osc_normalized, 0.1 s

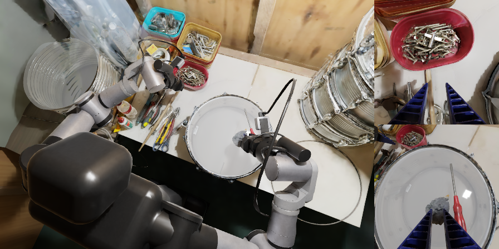R 364 -315 216, 42 47 -78, 48 -84 -25, 21. L 515 57 111, 37 -11 -92, -25 -97 2, 33. Camera 155 -273 1078, 19 22 -96, 37 -92 -14

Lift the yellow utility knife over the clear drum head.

[0.014, 0.129, -0.004, 0.131, -0.056, -0.031, 0.90, -0.170, -0.001, -0.015, 0.017, 0.089, 0.027, 0.26]
